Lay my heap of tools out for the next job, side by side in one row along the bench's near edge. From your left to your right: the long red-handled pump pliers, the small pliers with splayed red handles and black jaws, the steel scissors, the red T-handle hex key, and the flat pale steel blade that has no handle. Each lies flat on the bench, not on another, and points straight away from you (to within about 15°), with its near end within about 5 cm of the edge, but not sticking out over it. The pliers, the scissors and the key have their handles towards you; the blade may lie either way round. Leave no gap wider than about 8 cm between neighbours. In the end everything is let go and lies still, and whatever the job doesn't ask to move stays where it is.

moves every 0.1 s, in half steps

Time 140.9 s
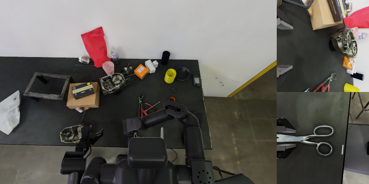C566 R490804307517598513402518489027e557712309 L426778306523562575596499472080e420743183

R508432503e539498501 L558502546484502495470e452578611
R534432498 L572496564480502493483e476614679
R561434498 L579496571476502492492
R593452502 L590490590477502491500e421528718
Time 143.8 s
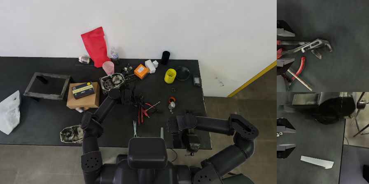C566 R557780306516598513402518490027e624698279 L500803356538592501592462498051e430743297

L508520496
L504510498499500502460
L501506498499500502460
L500502500500500500461
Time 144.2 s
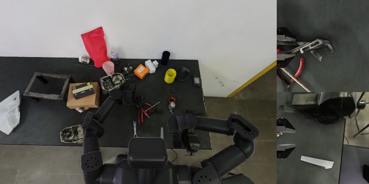C566 R557780306516598513402518490027e624698279 L501806355538593500593462498029e431743297

L500500500498500499472
L500500500500500500472
L500500500500500500472
L500486500
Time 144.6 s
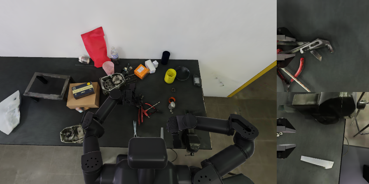C566 R557780306516598513402518490027e624698279 L501806355537593500593463498029e431743297

L500472500
L503448502
L501430506
L502430507
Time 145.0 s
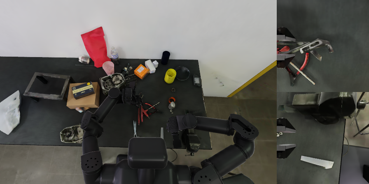C566 R557780306516598513402518490027e624698279 L501797354537593499593463498029e429742297

L502440507
L501464506e483480510
L501484506e485482506
L495496504
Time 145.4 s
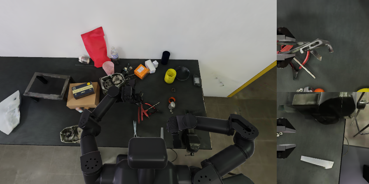C566 R557780306516598513402518490027e624698279 L501791355537593500593463498029e427739298

L502494501
L503494502
L503494502
L502496501
